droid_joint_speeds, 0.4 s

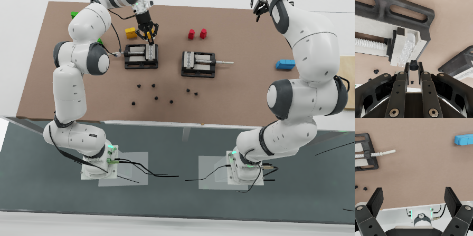R joints 0 -2 -1 -92 -1 86 7, 527 -405 353, -8 -1 -100, -12 -99 2, 88. L joints -11 43 -14 -66 -15 83 -40, 578 141 104, -52 -26 -81, 39 -92 5, 18. Camera -206 -27 1177, 31 0 -95, 4 -100 1

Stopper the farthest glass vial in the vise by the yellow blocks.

[0.00, 0.00, 0.00, 0.00, 0.00, 0.00, 0.00, 0.00, 0.00, 0.01, 0.00, -0.01, 0.01, 0.01, 0.01, 1.00]
